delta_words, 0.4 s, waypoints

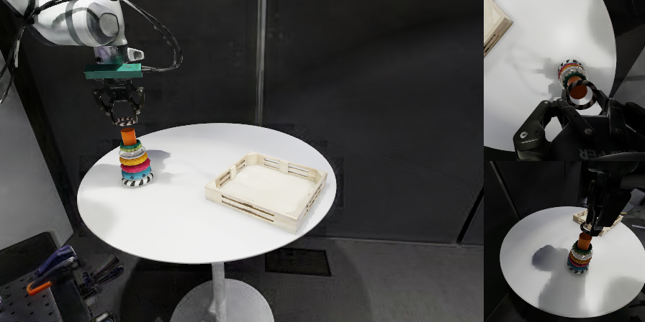R -359 296 795, -2 100 -1, -96 -2 -27, 60. Camera 520, 0 48 88, 100 0 0

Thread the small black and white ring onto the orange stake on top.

R left 1 down 4 away 5 tipright 1 close 40
